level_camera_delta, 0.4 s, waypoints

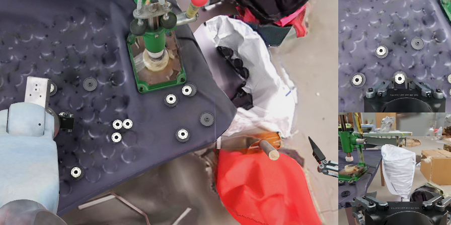R 335 1105 238, -43 29 85, 89 0 45, 103. L -239 1189 275, 2 96 29, 99 1 -12, 21. Camera 1215, 0 97 23, 100 0 0

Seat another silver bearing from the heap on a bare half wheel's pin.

L501502501500500500497
